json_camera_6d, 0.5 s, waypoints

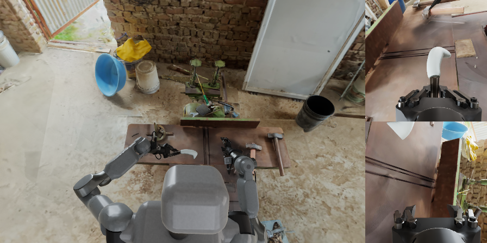R 251 137 1342, -20 -27 94, -13 -94 -30, 67. L -30 209 1391, 74 22 63, 6 92 -38, 18. Camera 1350, 1 -55 -84
{"right": {"position": [0.251, 0.137, 1.342], "rotation": [-0.971, 0.181, -0.158, -0.127, -0.945, -0.302], "gripper": 0.067}, "left": {"position": [-0.030, 0.209, 1.391], "rotation": [0.665, -0.321, -0.675, 0.057, 0.922, -0.382], "gripper": 0.018}}

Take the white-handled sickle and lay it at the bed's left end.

{"right": {"position": [0.251, 0.139, 1.344], "rotation": [-0.971, 0.179, -0.160, -0.125, -0.947, -0.297], "gripper": 0.068}, "left": {"position": [-0.113, 0.218, 1.433], "rotation": [0.664, -0.332, -0.670, 0.008, 0.899, -0.438], "gripper": 0.000}}
